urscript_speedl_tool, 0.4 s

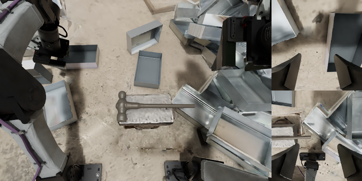R 262 257 202, 0 89 45, 100 0 0, 87. L -313 443 358, -40 92 4, -6 -7 100, 74. Camera 559, 2 90 44, 100 -2 0

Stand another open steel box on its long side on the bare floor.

speedl(in_tool([0.000, 0.000, 0.000, 0.00, 0.00, 0.00]), a=5) # right
rq_move(0) # right
speedl(in_tool([-0.049, 0.007, 0.004, -0.03, -0.08, 0.01]), a=5) # left
rq_move(57) # left
